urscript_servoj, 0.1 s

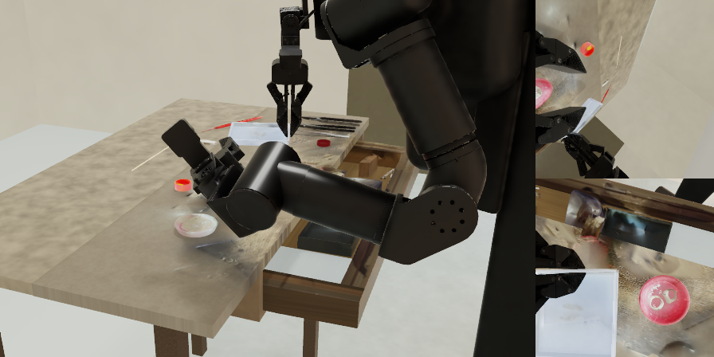R joints -82 -37 92 -121 10 45 86, 381 -62 106, -1 0 -100, 78 62 0, 5. L joints 28 0 31 -133 36 47 -50, 359 204 125, 76 -64 -10, -46 -64 62, 51. Camera -451 999 542, 60 -71 -38, -76 -65 1
servoj([-1.4359, -0.6410, 1.5976, -2.1085, 0.1674, 0.7926, 1.4970]) # right
rq_move(243) # right
servoj([0.4945, 0.0032, 0.5344, -2.3219, 0.6365, 0.8289, -0.8705]) # left
rq_move(129) # left

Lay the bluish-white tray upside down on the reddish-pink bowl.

servoj([-1.4712, -0.5967, 1.5999, -2.0337, 0.1548, 0.6056, 1.5004]) # right
rq_move(255) # right
servoj([0.5234, -0.0056, 0.5038, -2.3081, 0.8030, 0.8869, -0.7487]) # left
rq_move(131) # left
